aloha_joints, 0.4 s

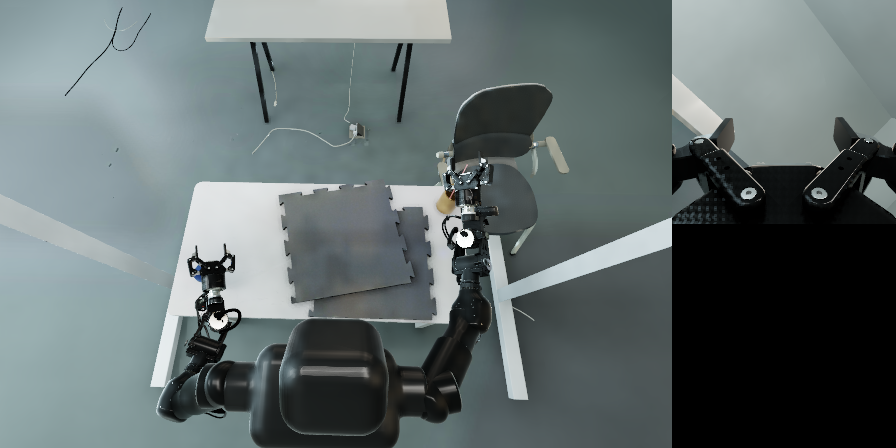R joints 54 -27 62 34 4 23 9, 659 -403 461, 96 3 29, -20 -67 72, 88. L joints 14 26 -76 -93 -18 -12 -31, 410 432 250, 97 25 2, -24 88 41, 88. Camera 72 -31 1303, 38 3 -93, 3 -100 -1
[0.248, 0.456, -1.319, -1.625, -0.318, -0.209, -0.537, 1.00, 0.937, -0.478, 1.078, 0.596, 0.076, 0.406, 0.161, 1.00]

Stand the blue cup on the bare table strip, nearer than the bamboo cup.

[0.402, 0.382, -1.395, -1.631, -0.348, -0.292, -0.452, 1.00, 0.937, -0.478, 1.078, 0.596, 0.076, 0.406, 0.161, 1.00]
